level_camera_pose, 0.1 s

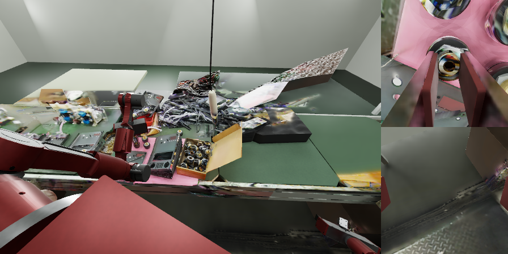R 638 787 255, 31 71 63, 89 2 -46, 92. L -310 656 632, -2 100 4, 94 1 34, 16. Base. Head 29 40. Camera 704, 1 65 76, 100 -1 0
R659697314531571563589502454092 L423664408498600504594501534016 B500500500 E500500

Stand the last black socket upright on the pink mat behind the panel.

L423664408498600504594501534033
